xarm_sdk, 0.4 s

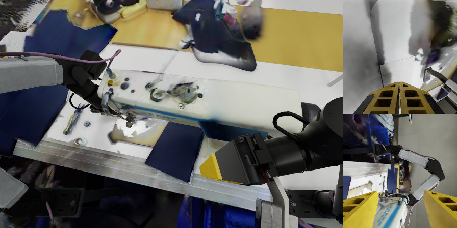R 73 -49 269, -19 95 -23, 1 23 97, 60. L 289 219 26, -17 -40 -90, -16 -89 43, 0. Camera 56 4 563, 39 4 -92, 0 -100 -4
right.set_servo_cartesian([73.4, -48.7, 269.5, 103.1, -3.2, -169.4])
right.set_gripper_position(537)
left.set_servo_cartesian([288.6, 218.5, 26.4, 154.3, 5.2, -12.6])
left.set_gripper_position(0)

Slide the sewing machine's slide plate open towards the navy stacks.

right.set_servo_cartesian([73.5, -48.6, 269.3, 103.1, -3.2, -169.4])
right.set_gripper_position(544)
left.set_servo_cartesian([288.4, 221.2, -10.9, 154.3, 4.7, -11.7])
